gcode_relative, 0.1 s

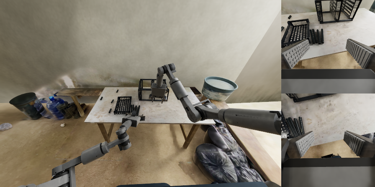R 660 -152 216, 27 -7 -96, -27 -96 -1, 69. L 586 20 147, 80 -23 -55, -27 -96 1, 81. Base. Camera 55 -1 748, 81 -2 -59, -3 -100 -2

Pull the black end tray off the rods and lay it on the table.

T1 G91 G1 X0.0 Y0.0 Z0.0 A0.0 B0.0 C0.0 S71.6
M100 (base) 4.3 -2.3 0.2
